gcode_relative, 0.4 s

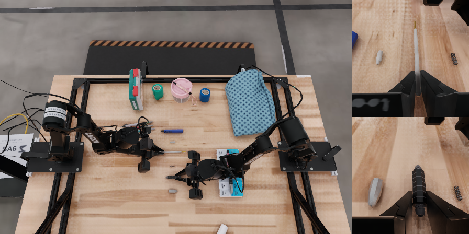R -84 7 24, 0 86 -52, 100 1 2, 13. L 17 78 25, 1 -86 -52, -100 -2 2, 3. Camera -305 5 1044, 43 1 -90, 0 -100 -1

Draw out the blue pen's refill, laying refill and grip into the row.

T1 G91 G1 X-0.9 Y1.2 Z-10.3 A0.0 B0.0 C0.0 S0.0
T2 G91 G1 X-0.1 Y2.1 Z-11.2 A-0.1 B-0.5 C0.2 S0.0
